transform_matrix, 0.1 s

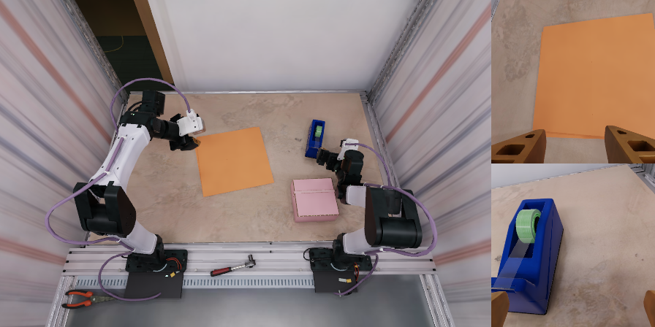R 374 -337 88, 89 -8 -44, -14 -98 -11, 93. L 363 176 217, 33 -57 -75, -94 -22 -25, 39. Camera -158 -5 952, 49 1 -87, 0 -100 -2
right matrix: 0.424 -0.142 0.894 0.374 -0.165 -0.983 -0.078 -0.337 0.890 -0.114 -0.441 0.088; gripper: 0.093
left matrix: 0.025 -0.944 0.330 0.363 -0.788 -0.222 -0.574 0.176 0.615 -0.246 -0.749 0.217; gripper: 0.039

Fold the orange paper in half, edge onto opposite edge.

right matrix: 0.424 -0.142 0.895 0.374 -0.164 -0.983 -0.078 -0.337 0.891 -0.114 -0.440 0.088
left matrix: 0.032 -0.946 0.323 0.362 -0.789 -0.222 -0.573 0.176 0.613 -0.236 -0.754 0.216; gripper: 0.040
